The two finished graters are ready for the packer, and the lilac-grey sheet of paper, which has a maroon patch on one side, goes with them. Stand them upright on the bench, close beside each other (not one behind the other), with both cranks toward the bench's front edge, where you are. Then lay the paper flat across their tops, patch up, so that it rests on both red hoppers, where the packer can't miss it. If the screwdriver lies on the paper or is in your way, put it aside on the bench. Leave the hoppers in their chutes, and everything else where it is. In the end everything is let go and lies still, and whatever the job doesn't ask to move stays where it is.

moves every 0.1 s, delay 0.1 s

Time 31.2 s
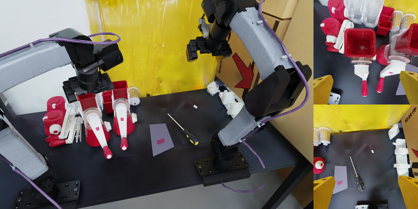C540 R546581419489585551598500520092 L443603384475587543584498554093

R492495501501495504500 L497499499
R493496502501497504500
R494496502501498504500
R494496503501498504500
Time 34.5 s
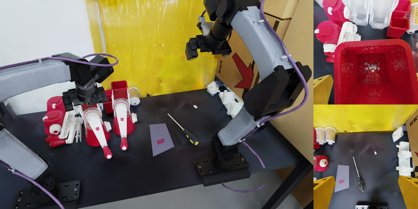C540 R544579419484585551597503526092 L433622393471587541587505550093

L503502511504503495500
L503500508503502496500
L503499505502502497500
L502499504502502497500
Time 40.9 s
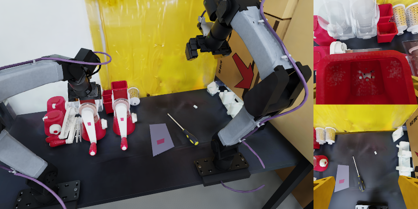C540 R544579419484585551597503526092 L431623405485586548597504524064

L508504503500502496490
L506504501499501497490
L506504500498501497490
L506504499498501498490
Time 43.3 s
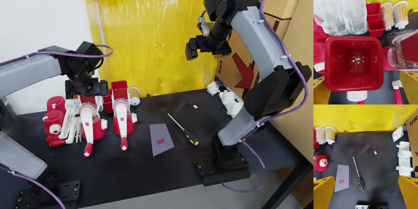C540 R544580419484585551597503526092 L438612399491588547598499519093

L532456517503497497500
L540471530501497498500
L549483538501497497500
L553487541502497496500
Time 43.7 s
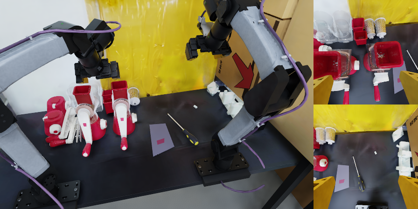C540 R544580419484585551597503526092 L452598404497586550598493518093

L558491540503497495500
L560495540503497494500
L560505535503497494500
L559512531502497494500
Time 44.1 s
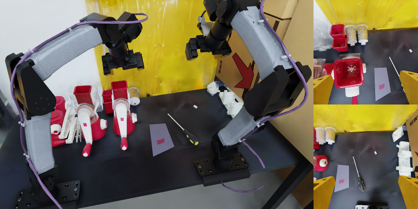C540 R544580419484585551597503526092 L474597417503586551597486517093

L554525523500497496500
L550533519500498497500
L541547511497498499500
L536555507497498500500
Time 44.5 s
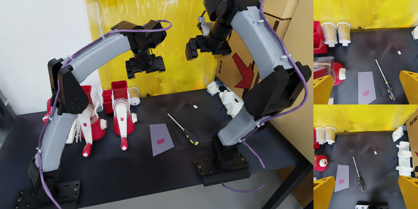C540 R544580419484585551597503526092 L493607422506587549597483518093

L530562503497497501500
L525572499496498502500
L518580493496498503500
L513581491497498503500
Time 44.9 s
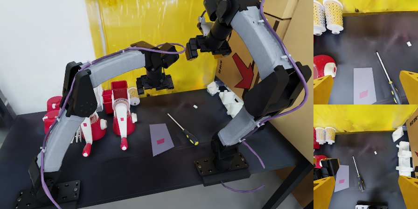C540 R544580419484585551597503526092 L500627418501591541598490519093

L509573490498498501500
L508563492501498499500
L508551496502498498500
L507543499503498497500
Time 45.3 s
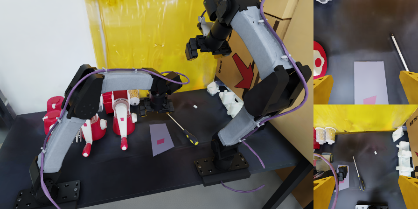C540 R544580419484585551597503526092 L500651410495594534598498520093

L508530504504498496500
L506524505504498497500
L505515507504499497500
L503511508503499498500
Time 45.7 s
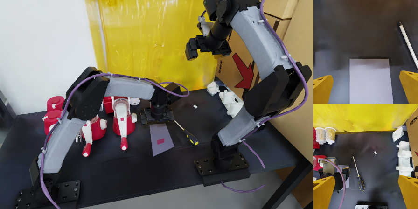C540 R544580419484585551597503526092 L501659408496594535598496520093

L501508508503499499500
L501506508
L500507507
L499507507
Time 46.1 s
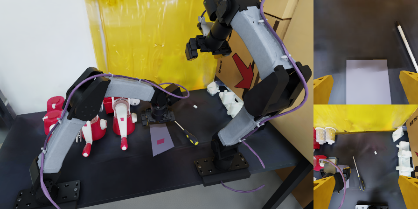C540 R544580419484585551597503526092 L502660409498593536598494520093

L498507506
L497506505
L496504504
L497501503
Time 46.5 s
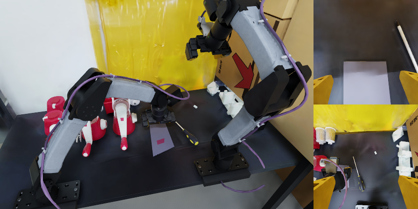C540 R544580419484585551597503526092 L503661409498593537598494520093

L498499502
hold
hold
hold
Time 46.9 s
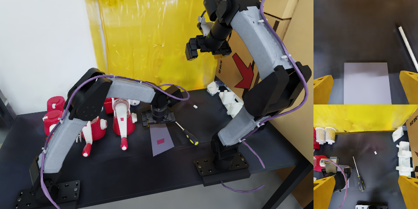C540 R544580419484585551597503526092 L503662409498593538598494521093

hold
L501503500499501501500
L503506500499501502500
L504510499498501503500
L505510500498500503500
L505505502
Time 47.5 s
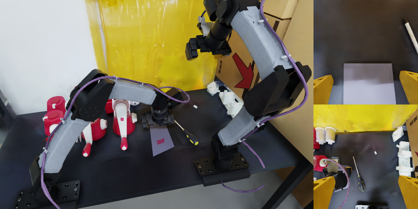C540 R544580419484585551597503526092 L502665409495593536598497521093

L504500502499500501500
L502500500
L502502500498500502500
L500504499498500502500
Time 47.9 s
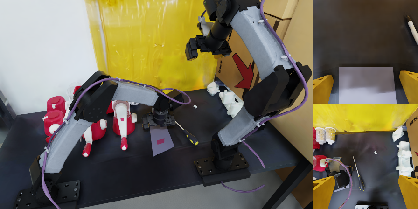C540 R544580419484585551597503526092 L503667410494593536598498521093

L500506498497500503500
L499506496497500502500
L499506496497500502500
L499506495497500502500
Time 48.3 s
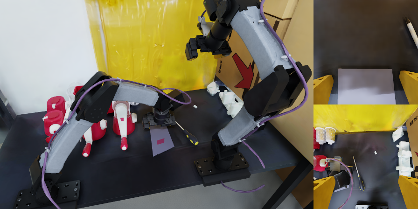C540 R544580419484585551597503526092 L503667411494593537598498521093

L499506496497500502500
L499506496497500502500
L499506495496500502500
L499505495497500501500
L499505495497500501500
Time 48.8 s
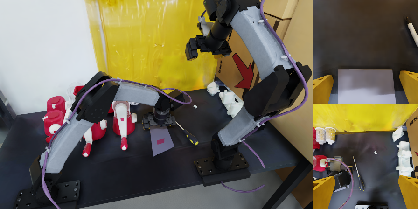C540 R544580419484585551597503526092 L503667411493593537598499521093

L499505495497500501500
L499505495
L499505496
L499505496
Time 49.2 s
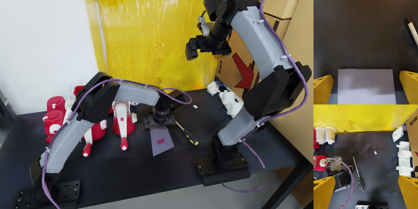C540 R544580419484585551597503526092 L503668411492593536598500521093

L499505495497500500495
L499505495497501500495
L499505495497501500495
L499505495497501500495
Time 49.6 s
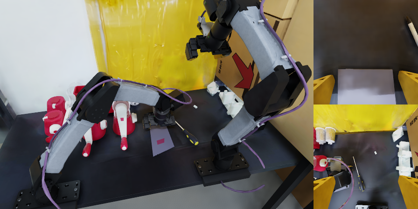C540 R544580419484585551597503526092 L503668411492593536598500521088

L499505495497501500495
L499505496498501500495
L499505496498501500495
L499505495498501500495
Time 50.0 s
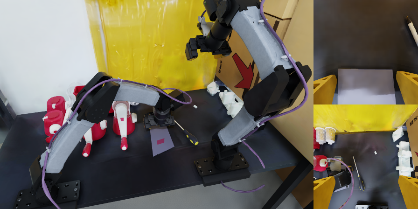C540 R544580419484585551597503526092 L503668411492593536598500521082

L499505496498501500495
L499505496497501500495
L499505496497501500495
L499505496497501500495
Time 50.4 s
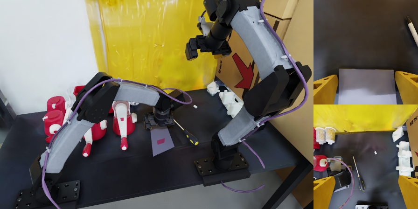C540 R544580419484585551597503526092 L503668411492593536598500521078

L499505495497501500508
L499505495
L499504496
L498504496
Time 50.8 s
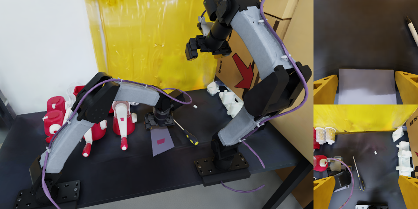C540 R544580419484585551597503526092 L503668411492593536598500521078

L498504496
L498504496
L498504496
L498504496
L498499496
L498493496
L499477498
L500462499498502500500
L501438505499505498500
L504416514503508496500
L502399518505512493500
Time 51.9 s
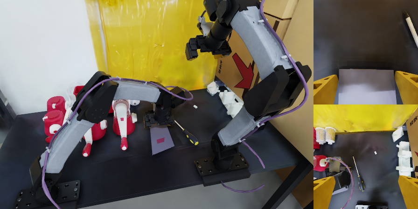C540 R544580419484585551597503526092 L504663409492595530598502519078

L496387520507514492500
L487379517508516492500
L484373513509517491500
L478377506510520492500
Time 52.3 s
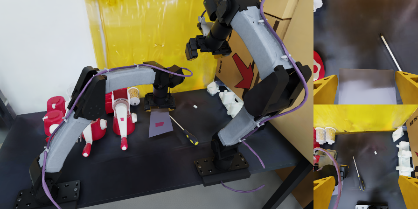C540 R544580419484585551597503526092 L504641414500595531600497507078

L471384500509522494500
L461401495507527498500
L456413494506531500500
L450431490505539503500
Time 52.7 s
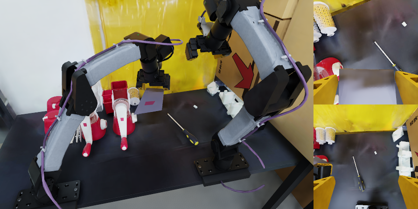C540 R544580419484585551597503526092 L497617416510595531599494487078

L448442489504545503500
L448453486505553502500
L449463483505558502500
L455469480507559499500
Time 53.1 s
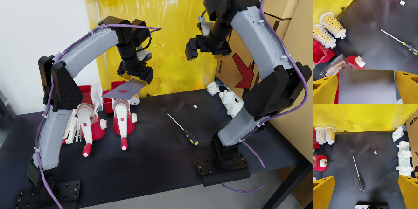C540 R544580419484585551597503526092 L479609416515597521587497452078

L461469478509559495500
L470468478511553492500
L476466478514548490500
L486468482514537490500
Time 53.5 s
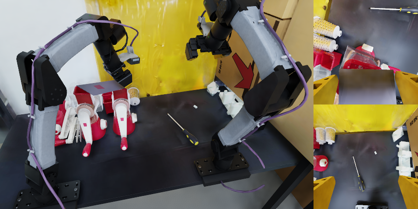C540 R544580419484585551597503526092 L465609414523597508555494417079

L492472484513528491500
L498476490512519492500
L500481494511512493500
L501482498511507494500
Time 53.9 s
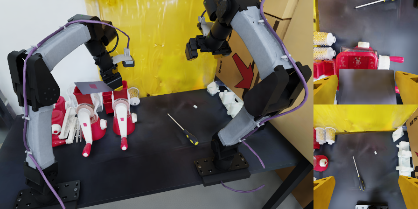C540 R544580419484585551597503526092 L462609411529596502532493406079

L502482502512505494500
L502484506513503494500
L503488508512502494500
L504491509511502495500
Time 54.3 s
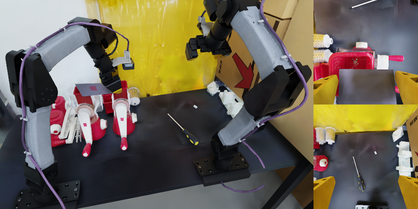C540 R544580419484585551597503526092 L462611410530595502528493404079

L504493509510502496500
L503493509509502496500
L502493508508501497500
L502493508508501497500
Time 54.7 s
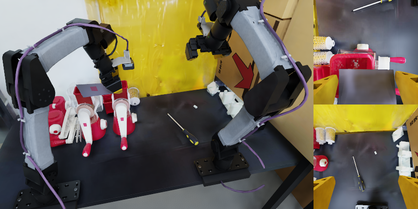C540 R544580419484585551597503526092 L463611410532594505528495404079

L501493507507501498500
L501493507507501498500
L501493506507501498500
L501493506507501498500
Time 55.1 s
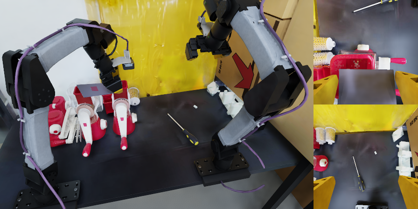C540 R544580419484585551597503526092 L463611410533594505528496404079

L500493506507501498500
L500493506506501499500
L500493506506501499500
L500491507506501499500
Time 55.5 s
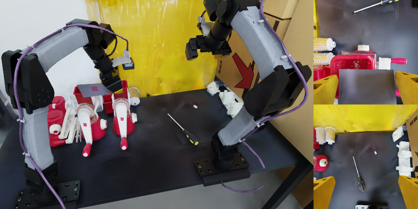C540 R544580419484585551597503526092 L463611410533594506528496404079

L500489508506501499500
L500489512506501499500
L499489515506500499500
L499492516506500499500
L497494513505500499500
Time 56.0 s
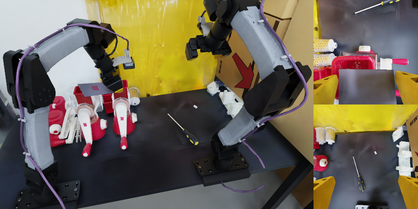C540 R544580419484585551597503526092 L464611412534594506527497404079

L497494511505500499500
L497494511505500499500
L498494510504499499500
L498494509504499500500
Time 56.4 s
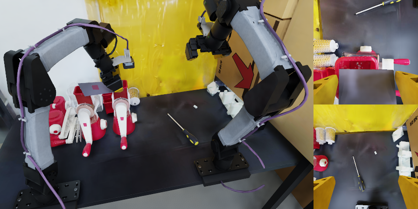C540 R544580419484585551597503526092 L463611413534594507526498404079

L498494509504499499500
L498494509504499499500
L498494509504499500500
L499494508504499500500
L499495506504500500500
L500495501
